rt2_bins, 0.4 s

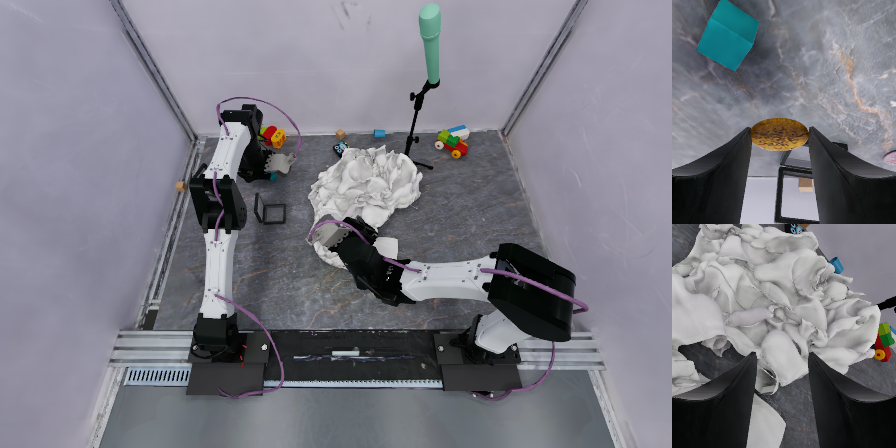R 284 -6 153, 93 28 -24, 37 -65 67, 39. L 527 322 55, 7 2 -100, -99 15 -7, 43. Camera -111 12 852, 49 3 -87, 1 -100 -3

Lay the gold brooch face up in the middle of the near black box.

0 128 128 128 128 128 128 136 112 95 132 127 137 135 171
